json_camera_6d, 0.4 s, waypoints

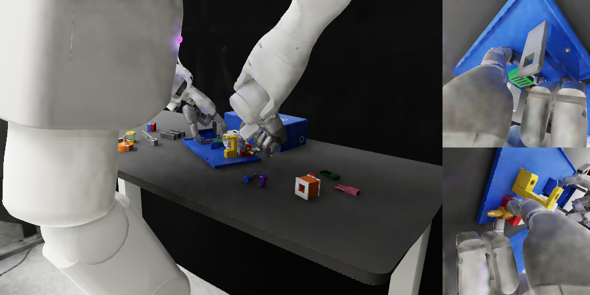R 74 9 1030, -47 68 57, -87 -26 -41, 14, tips -38 -88 192, -36 -108 192, -19 -80 97, 0 -82 92, 20 -87 81. L -40 -30 1170, 8 99 14, 91 -13 40, 58, tips -50 68 199, -49 138 200, -17 78 100, 1 80 93, 21 82 84. Camera 347, 0 -95 -30
{"right": {"position": [0.074, 0.009, 1.030], "rotation": [0.133, 0.688, -0.713, -0.874, -0.258, -0.412], "gripper": 0.014, "thumb": [-0.038, -0.088, 0.192], "index": [-0.036, -0.108, 0.192], "middle": [-0.019, -0.080, 0.097], "ring": [0.000, -0.082, 0.092], "little": [0.020, -0.087, 0.081]}, "left": {"position": [-0.040, -0.030, 1.170], "rotation": [-0.416, -0.097, 0.904, 0.906, -0.127, 0.404], "gripper": 0.058, "thumb": [-0.050, 0.068, 0.199], "index": [-0.049, 0.138, 0.200], "middle": [-0.017, 0.078, 0.100], "ring": [0.001, 0.080, 0.093], "little": [0.021, 0.082, 0.084]}}

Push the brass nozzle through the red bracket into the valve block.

{"right": {"position": [0.074, 0.009, 1.030], "rotation": [0.136, 0.687, -0.714, -0.873, -0.258, -0.414], "gripper": 0.026, "thumb": [-0.041, -0.083, 0.195], "index": [-0.038, -0.112, 0.194], "middle": [-0.019, -0.080, 0.096], "ring": [0.000, -0.082, 0.092], "little": [0.020, -0.088, 0.081]}, "left": {"position": [-0.042, -0.032, 1.169], "rotation": [-0.416, -0.098, 0.904, 0.906, -0.126, 0.403], "gripper": 0.071, "thumb": [-0.052, 0.063, 0.200], "index": [-0.051, 0.141, 0.200], "middle": [-0.017, 0.078, 0.100], "ring": [0.001, 0.080, 0.093], "little": [0.021, 0.082, 0.084]}}
